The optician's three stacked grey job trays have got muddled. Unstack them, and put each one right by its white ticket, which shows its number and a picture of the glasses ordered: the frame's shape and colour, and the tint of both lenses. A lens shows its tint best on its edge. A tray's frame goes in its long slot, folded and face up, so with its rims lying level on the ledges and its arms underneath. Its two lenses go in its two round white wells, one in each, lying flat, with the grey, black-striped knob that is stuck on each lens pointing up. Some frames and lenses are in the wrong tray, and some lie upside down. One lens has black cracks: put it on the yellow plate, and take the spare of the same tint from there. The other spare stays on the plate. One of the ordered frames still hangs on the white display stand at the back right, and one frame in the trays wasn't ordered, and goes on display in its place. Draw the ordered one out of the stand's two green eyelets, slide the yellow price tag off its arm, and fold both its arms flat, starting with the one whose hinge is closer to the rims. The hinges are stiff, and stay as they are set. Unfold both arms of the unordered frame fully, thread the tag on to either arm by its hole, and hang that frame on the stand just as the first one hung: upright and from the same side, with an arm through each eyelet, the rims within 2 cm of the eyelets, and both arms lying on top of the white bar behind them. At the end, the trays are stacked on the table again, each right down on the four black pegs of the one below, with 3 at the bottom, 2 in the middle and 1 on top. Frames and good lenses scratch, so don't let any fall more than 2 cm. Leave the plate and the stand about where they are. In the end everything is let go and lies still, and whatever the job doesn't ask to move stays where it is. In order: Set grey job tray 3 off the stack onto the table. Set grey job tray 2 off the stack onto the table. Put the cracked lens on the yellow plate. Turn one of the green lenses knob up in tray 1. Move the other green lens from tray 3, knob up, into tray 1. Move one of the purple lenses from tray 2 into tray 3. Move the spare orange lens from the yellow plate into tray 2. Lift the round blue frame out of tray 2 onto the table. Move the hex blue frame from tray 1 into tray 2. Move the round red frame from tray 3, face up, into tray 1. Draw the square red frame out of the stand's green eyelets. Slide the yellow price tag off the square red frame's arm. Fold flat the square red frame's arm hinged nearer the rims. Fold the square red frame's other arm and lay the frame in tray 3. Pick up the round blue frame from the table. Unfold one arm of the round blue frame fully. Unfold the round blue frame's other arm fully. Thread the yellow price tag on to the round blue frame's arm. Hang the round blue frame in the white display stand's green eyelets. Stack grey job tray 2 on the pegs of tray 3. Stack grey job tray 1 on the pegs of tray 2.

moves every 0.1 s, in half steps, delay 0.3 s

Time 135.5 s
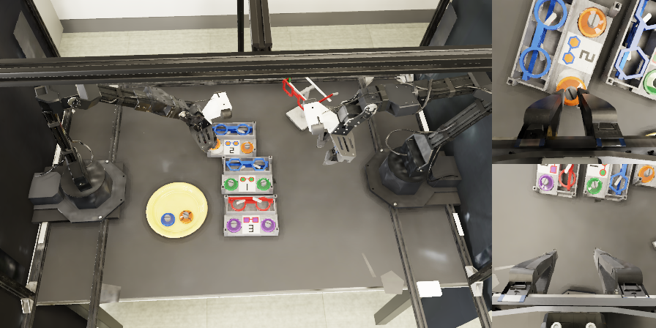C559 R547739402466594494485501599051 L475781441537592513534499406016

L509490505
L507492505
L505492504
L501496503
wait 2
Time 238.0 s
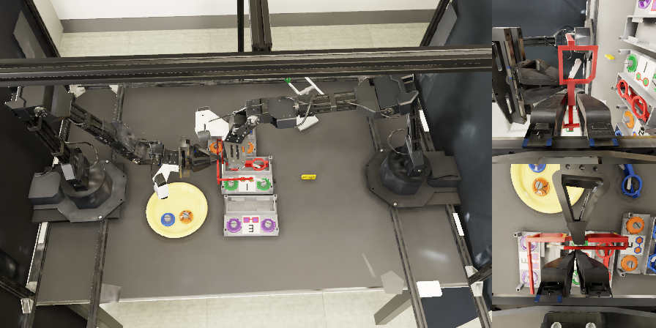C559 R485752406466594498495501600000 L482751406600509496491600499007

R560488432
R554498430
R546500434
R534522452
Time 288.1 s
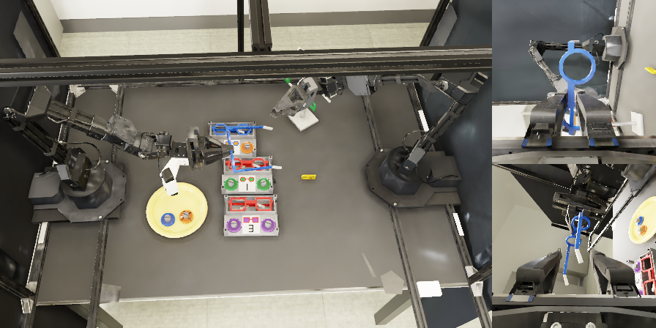C559 R516725426413501451485595528039 L490726398600500498500600502007

R523532493531528496500 L448552522501470496494
R523534493534526495500 L447548524504470495494
R523536493534524493500 L448546522504470495494
R526540492534522488500 L446544521504470495494
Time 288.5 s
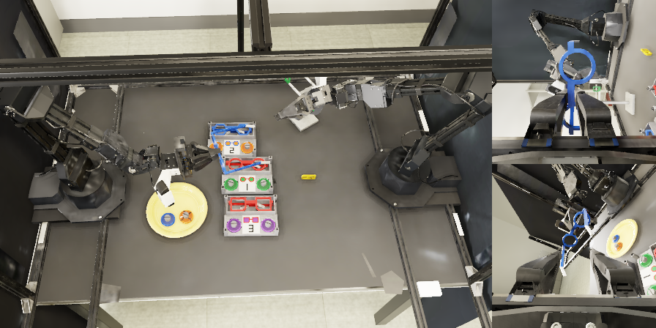C559 R520727425405507469490586550039 L482733400599496514504600503007

R526544492535520485500 L446544521504472495494
R529548491536518481500 L445544523506472496494
R528550493535516478500 L445544525506470496494
R529552491532512475500 L459532522506476496494
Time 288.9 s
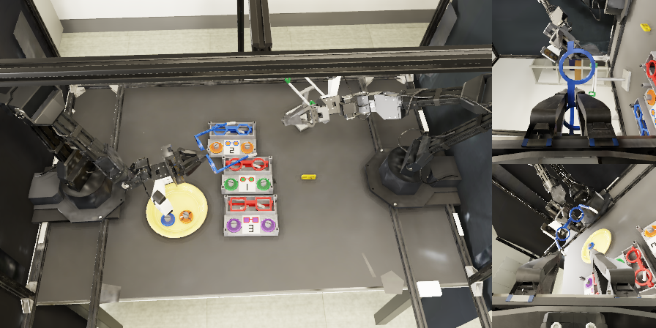C559 R524731424402514486501572569039 L473740404594491532508600504007

R529554491531508471500 L474522521506482496494
R526548492530506468500 L493512527503488497494
R522544493530502468500 L502506530503492499494
R522546491529500466500 L504502525
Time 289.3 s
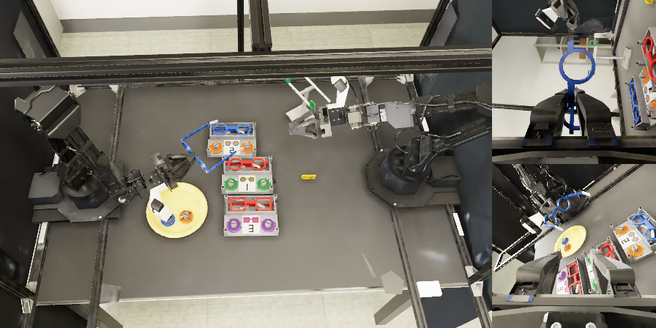C559 R528737423404526500514553583039 L466745407588486546512599508007

R522544491527498465500 L501502515
R520548490526494462500 L501504504
R518552491521492459500 L501504504
R520554492516492455500
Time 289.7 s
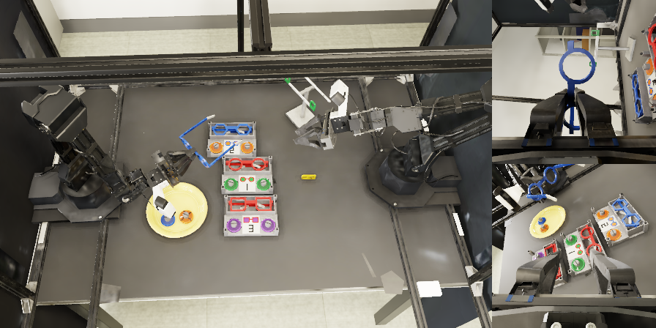C559 R533745421410544507523533591039 L466746410585484551512599510007

R518550490513494456500
R518546490511492455500
R518544490511490455500
R518542491509490456500
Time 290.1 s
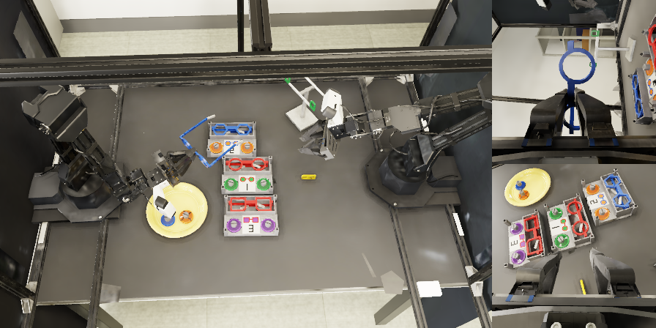C559 R537753419423563510524513596039 L466746410585484550512599510007

R518544491507490456500
R519542494505490455500
R518540498503490455500
R518538498501490456500
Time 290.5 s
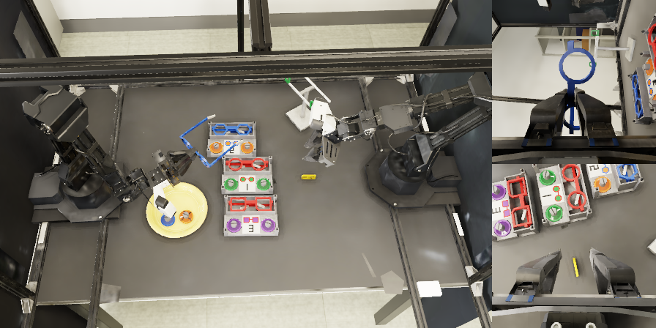C559 R541760418441580511519501598039 L466746411585484550512599510007

R518538498499492455500
R517538500494492456500
R515536499494492456500
R515544499491494459500
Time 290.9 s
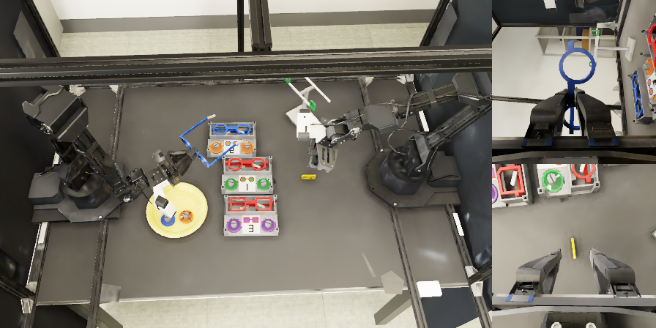C559 R544767416464593508509495599039 L466746411585484550512599510007

R513546498491496465500
R508532501493498477500
R508528503496502486500
R507526505498502493500
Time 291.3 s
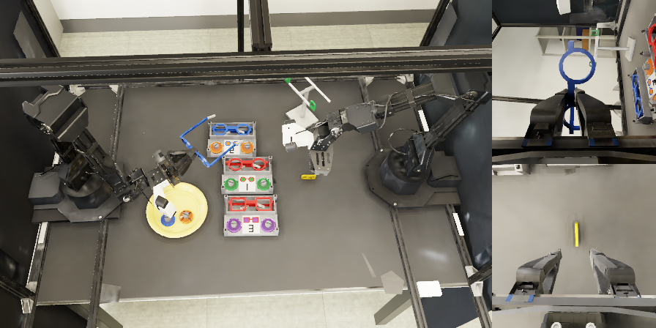C559 R547774415489599502501498600039 L466746411585484550512599510007

R505526504
R509526505500502494500
R513524505500502494500
R513526505500502494500
